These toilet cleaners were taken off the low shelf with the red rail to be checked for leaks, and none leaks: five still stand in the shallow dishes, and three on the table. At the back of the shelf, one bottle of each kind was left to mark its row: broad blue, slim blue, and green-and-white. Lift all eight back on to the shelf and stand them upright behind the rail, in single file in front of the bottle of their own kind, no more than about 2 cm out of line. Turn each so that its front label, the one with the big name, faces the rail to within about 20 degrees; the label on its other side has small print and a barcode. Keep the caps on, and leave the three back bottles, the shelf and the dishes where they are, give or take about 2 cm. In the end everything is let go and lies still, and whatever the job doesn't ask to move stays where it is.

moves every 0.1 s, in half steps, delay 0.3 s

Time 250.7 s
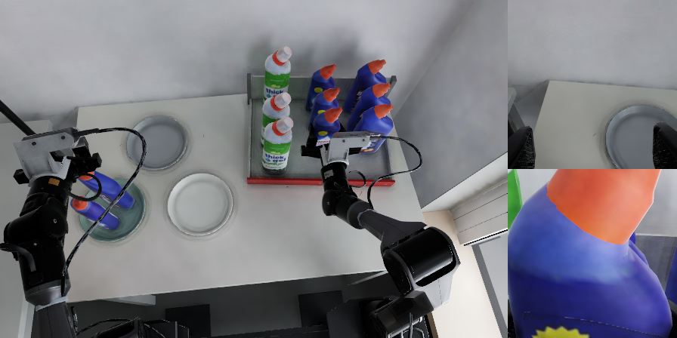C568 R543703364494519598600503505068 L406660330479547586597500524066

R500534504496502496490
R494530502496498496490
R492528501496496496490
R490528499496494496490
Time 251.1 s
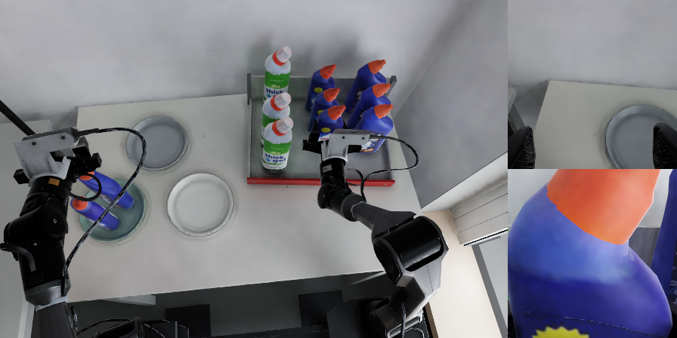C568 R547707368503520598600503496068 L406660330479547586597500524066

R490524499498494496490
R490524497498494496490
R488526497498494496490
R488528495496494496490
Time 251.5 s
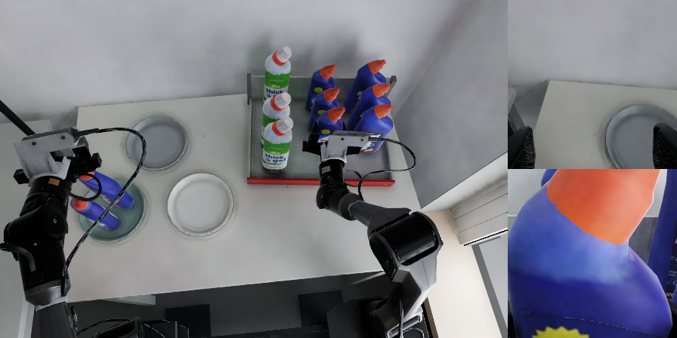C568 R547710369505521598600503494068 L406660330479547586597500524066

R488524495496492494490
R488518495496492494490
R488516495496492494490
R490514495496494496490
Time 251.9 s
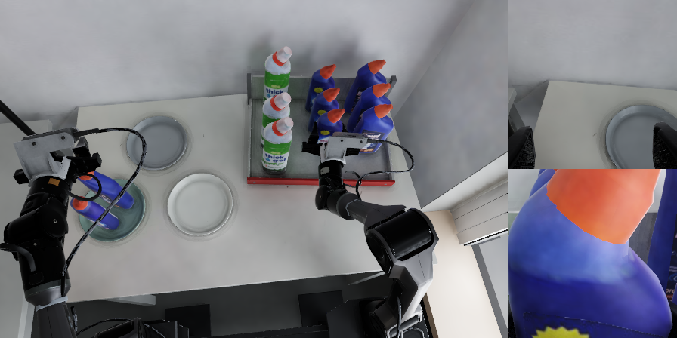C568 R547712369506520598600503494068 L406660330479547586597500524066

R490514495496494496490
R490514495496494496490
R492514495496494496490
R494510496496496496490
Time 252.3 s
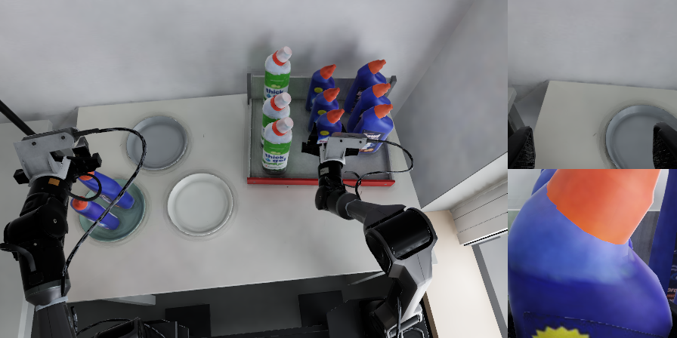C568 R547712369505520598600503494068 L406660330479547586597500524066

R496508498
R498508498
R500508498
R500508498
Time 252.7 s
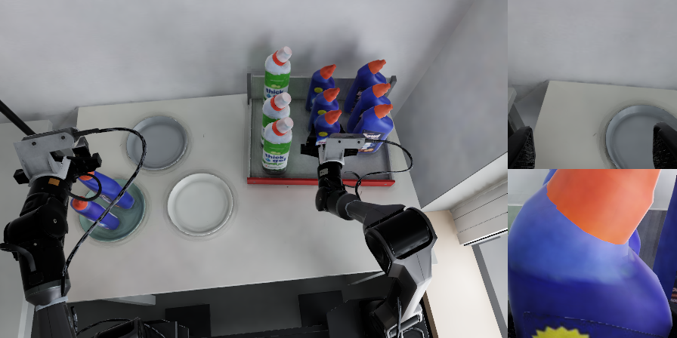C568 R546713369503520598600501497068 L406660330479547586597500524066

R500508498
R500506498
R500506498
R500506498
R500506498
R500506498
R500506498
R500506498
R500506498
R500506498
R500506498
R500506498
R500506498
R500506498498500502526 L500500500500500500528
R500504498498500502526 L500500500500500500528
R500504500498500502520 L500500500500500500516
R502496502
